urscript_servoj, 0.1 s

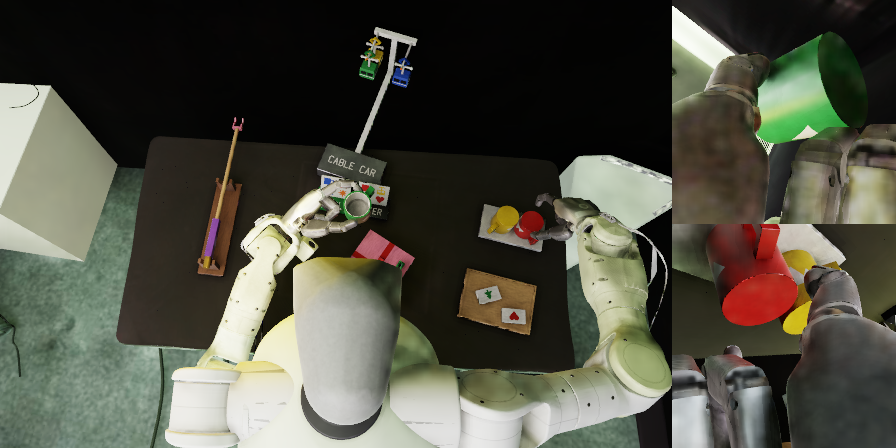R joints 44 -69 34 63 -102 6 19, 473 -491 94, 10 35 -93, -96 27 0, 74, tips -41 -54 204, -40 -139 204, -16 -76 100, 4 -80 92, 22 -87 79. L joints 12 -14 74 103 -89 24 16, 399 -10 324, -19 -96 20, 98 -16 14, 56, tips -40 73 198, -40 141 198, -12 79 98, 5 80 91, 25 86 80. Camera 5 4 1310, 34 2 -94, 4 -100 -1
servoj([0.7727, -1.1996, 0.5914, 1.0999, -1.7889, 0.1125, 0.3385]) # right
rq_move(57) # right
set_thumb([-0.041, -0.054, 0.204]) # right
set_index([-0.040, -0.139, 0.204]) # right
set_middle([-0.016, -0.076, 0.100]) # right
set_ring([0.004, -0.080, 0.092]) # right
set_little([0.022, -0.087, 0.079]) # right
servoj([0.2146, -0.2422, 1.2909, 1.8046, -1.5596, 0.4216, 0.2841]) # left
rq_move(106) # left
set_thumb([-0.040, 0.073, 0.198]) # left
set_index([-0.040, 0.141, 0.198]) # left
set_middle([-0.012, 0.079, 0.098]) # left
set_ring([0.005, 0.080, 0.091]) # left
set_little([0.025, 0.086, 0.080]) # left

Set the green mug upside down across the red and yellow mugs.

rq_move(52) # right
set_thumb([-0.041, -0.055, 0.204]) # right
set_index([-0.039, -0.138, 0.204]) # right
set_middle([-0.015, -0.076, 0.100]) # right
servoj([0.1989, -0.1981, 1.3039, 1.8227, -1.4328, 0.3807, 0.4186]) # left
rq_move(222) # left
set_index([-0.039, 0.141, 0.198]) # left
